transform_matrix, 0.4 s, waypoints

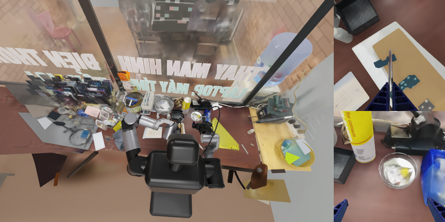R 435 -228 188, 79 12 -61, 14 -99 0, 103. L 340 -14 232, 42 -20 -88, -59 -80 -10, 6. Camera -87 39 1345, 47 3 -88, 5 -100 0
right matrix: 0.599 0.143 0.788 0.435 0.085 -0.990 0.115 -0.228 0.796 -0.002 -0.605 0.188; gripper: 0.103
left matrix: 0.685 -0.593 0.422 0.340 -0.566 -0.799 -0.205 -0.014 0.459 -0.098 -0.883 0.232; gripper: 0.006

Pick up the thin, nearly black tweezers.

left matrix: 0.279 -0.776 0.566 0.378 -0.767 -0.535 -0.355 0.012 0.578 -0.335 -0.744 0.223; gripper: 0.003
